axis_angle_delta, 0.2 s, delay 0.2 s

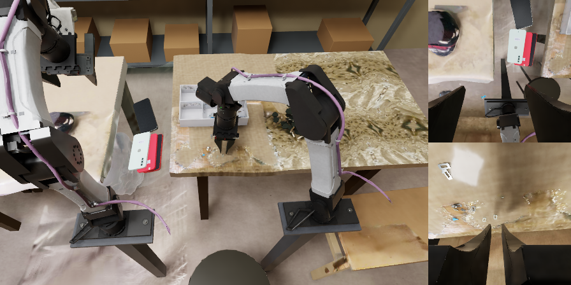R 225 -31 31, -1 0 -100, -17 -99 1, 15. L 278 349 304, 47 2 -88, 2 -100 -1, 87. Camera -240 40 777, 55 -4 -83, -6 -100 1

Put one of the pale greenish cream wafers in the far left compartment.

right position: 0.0 0.1 -0.4; rotation: 0.34 -0.36 -0.87 0.2
left position: 0.0 0.0 0.0; rotation: 0.31 -0.72 -0.62 0.1; gripper: 8.7
